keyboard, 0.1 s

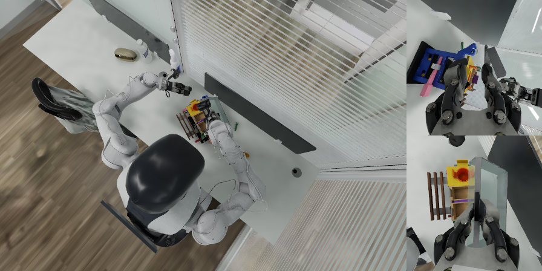R 40 1004 350, -19 72 67, 91 -13 39, 8. L -83 1100 539, 95 31 -8, 31 -95 0, 24. Camera 1312, 1 98 22, 100 -1 0

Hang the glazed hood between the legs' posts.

R> a12 r5 w9 k1 q2 j4 x8 L> x1
